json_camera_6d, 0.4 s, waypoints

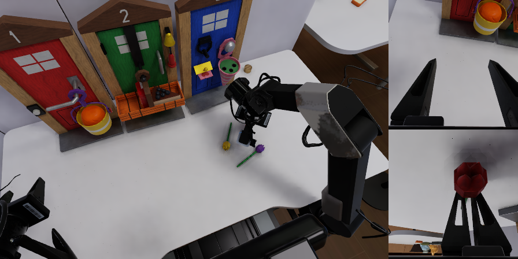R 203 -36 770, 18 13 98, -92 -34 21, 5. L -323 112 408, -32 -46 83, 90 -42 11, 58. Camera 677, 0 -48 -88
{"right": {"position": [0.203, -0.036, 0.770], "rotation": [-0.354, 0.934, -0.056, -0.918, -0.335, 0.213], "gripper": 0.005}, "left": {"position": [-0.323, 0.112, 0.408], "rotation": [-0.301, -0.783, -0.545, 0.900, -0.422, 0.110], "gripper": 0.058}}

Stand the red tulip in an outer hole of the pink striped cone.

{"right": {"position": [0.188, -0.084, 0.699], "rotation": [-0.664, 0.741, -0.097, -0.747, -0.664, 0.040], "gripper": 0.000}, "left": {"position": [-0.322, 0.112, 0.408], "rotation": [-0.300, -0.783, -0.545, 0.900, -0.422, 0.111], "gripper": 0.059}}
